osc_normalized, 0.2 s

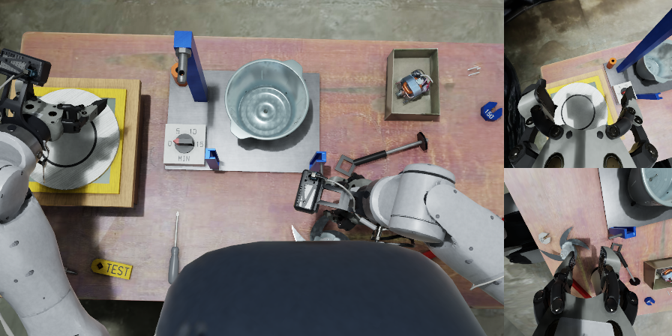R 286 -127 165, 9 39 -92, 97 -24 0, 43. L 459 349 267, 78 -20 -59, -26 -97 -1, 121. Camera 188 23 1067, 17 0 -98, 3 -100 0

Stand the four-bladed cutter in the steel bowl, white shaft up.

[-0.163, -0.021, -0.041, -0.041, 0.001, 0.130, 0.25, 0.000, 0.000, 0.000, 0.000, 0.000, 0.000, -1.00]
